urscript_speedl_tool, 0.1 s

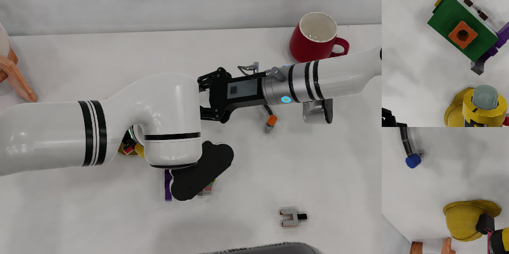R 4 628 350, -85 52 14, -8 14 -99, 30. L -92 657 313, -23 87 43, -76 11 -64, 18. Camera 775, 0 90 43, 100 0 0

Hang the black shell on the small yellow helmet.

speedl(in_tool([-0.001, 0.000, 0.003, 0.00, 0.00, 0.00]), a=5) # right
rq_move(134) # right
speedl(in_tool([0.006, 0.002, -0.001, 0.00, 0.00, 0.00]), a=5) # left
rq_move(235) # left
